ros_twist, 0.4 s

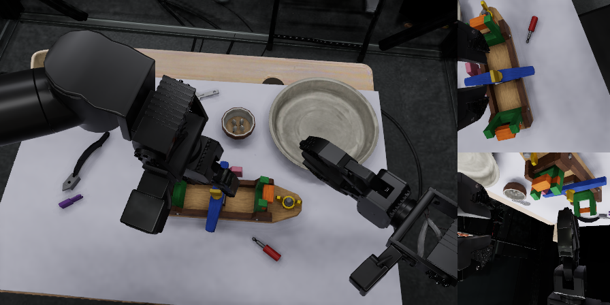R 415 -92 203, 62 75 -24, 5 27 96, 26. L 371 65 135, 3 -19 -98, 31 94 -18, 33. Camera 155 21 759, 41 3 -91, 7 -100 0

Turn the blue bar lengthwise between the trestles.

right_twist: {linear: {x: 0.000, y: 0.000, z: 0.000}, angular: {x: 0.00, y: 0.00, z: 0.00}}
right_gripper: {position: 0.025}
left_twist: {linear: {x: 0.000, y: -0.004, z: -0.015}, angular: {x: 0.05, y: 0.06, z: 0.15}}
left_gripper: {position: 0.034}
